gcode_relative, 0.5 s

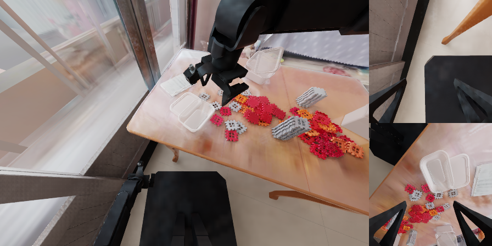R 468 -69 189, 0 0 -100, 87 50 0, 99. L 251 266 -295, 30 0 -95, -1 -100 0, 99. Base. Camera 219 24 422, 50 0 -86, 0 -100 0

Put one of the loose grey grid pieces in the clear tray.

M100 (base) 8.8 -2.8 0.2
